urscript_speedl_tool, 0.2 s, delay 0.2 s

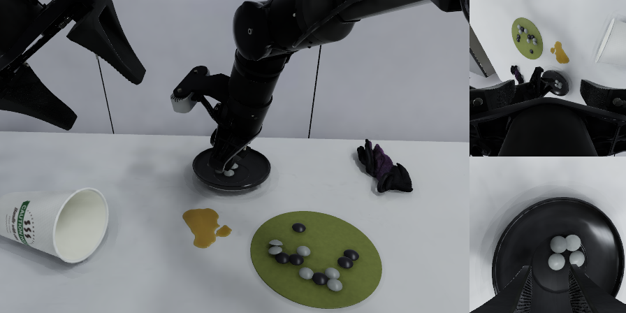R -8 287 479, -22 91 34, 37 -24 90, 27. L -136 134 340, 59 78 20, -81 55 21, 100. Camera 337, 1 52 86, 100 -1 0

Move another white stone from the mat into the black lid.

speedl(in_tool([-0.145, -0.174, -0.065, 0.35, -0.21, -0.71]), a=5) # right
rq_move(183) # right
speedl(in_tool([0.000, 0.000, 0.000, 0.00, 0.00, 0.00]), a=5) # left
rq_move(0) # left
